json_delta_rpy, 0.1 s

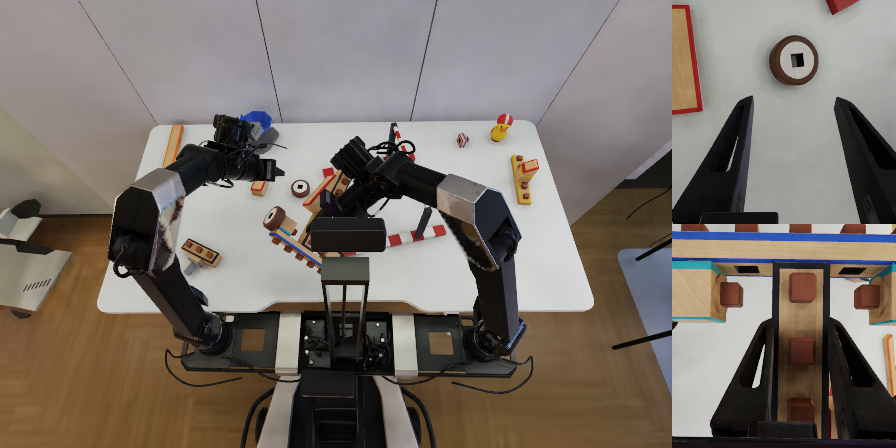R 180 66 163, -32 72 -62, 25 70 68, 31. L 359 188 129, 47 -38 -79, -26 -92 29, 48. Camera -173 1 859, 47 3 -88, 3 -100 -2

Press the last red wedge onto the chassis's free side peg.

{"right": {"grip": 0.00}, "left": {"position": {"x": 11.7, "y": 14.5, "z": -15.5}, "rotation": {"roll": 4.8, "pitch": -0.1, "yaw": 1.1}, "grip": 0.51}}
